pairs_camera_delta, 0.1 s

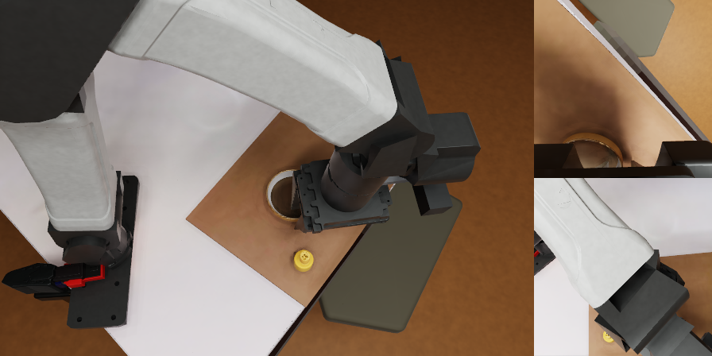R 41 49 553, -4 36 93, 15 92 -35, 25. Camera 536, 1 -45 -89

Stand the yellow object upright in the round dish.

position x=+1 y=-11 z=-28 rotation rx=-0.1 ry=-0.1 rz=+0.1 grip=-1
